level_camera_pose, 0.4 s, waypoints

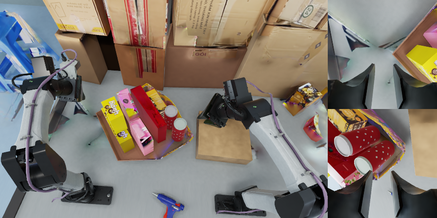R 172 688 366, -34 82 46, 79 52 -34, 30. L -333 701 470, 19 78 60, 97 -7 -22, 30. Camera 901, 2 86 51, 100 -3 0
R543672341466582546579552466030 L417675367519578560597493478030

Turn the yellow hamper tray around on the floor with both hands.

R534685366451583528587544524031 L431688325507589544597483519031
